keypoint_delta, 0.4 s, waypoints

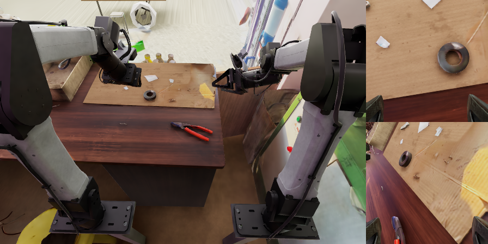R 135 444 520, -84 47 26, 53 69 49, 82. L -202 430 525, 10 89 45, 98 -1 -21, 76. Camera 543, -1 79 62, 100 1 0

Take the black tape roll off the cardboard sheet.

R514513514495470506486498489 L528492486505499501490498503
